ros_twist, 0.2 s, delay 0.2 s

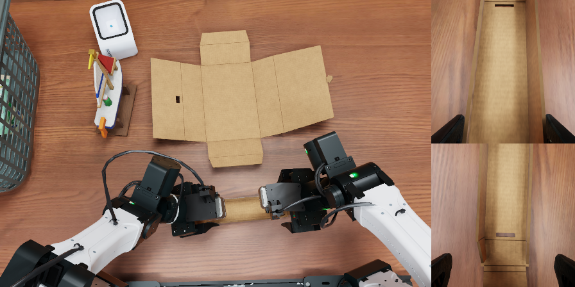R 178 -114 64, 2 43 -90, 99 9 7, 77. L 174 41 28, 7 -71 -70, -100 -9 -1, 55. Camera 31 32 901, 32 -1 -95, -3 -100 0

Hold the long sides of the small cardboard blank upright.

right_twist: {linear: {x: 0.001, y: -0.001, z: 0.004}, angular: {x: -0.02, y: 0.02, z: 0.01}}
right_gripper: {position: 0.084}
left_twist: {linear: {x: 0.000, y: 0.000, z: 0.000}, angular: {x: 0.00, y: 0.00, z: 0.00}}
left_gripper: {position: 0.054}
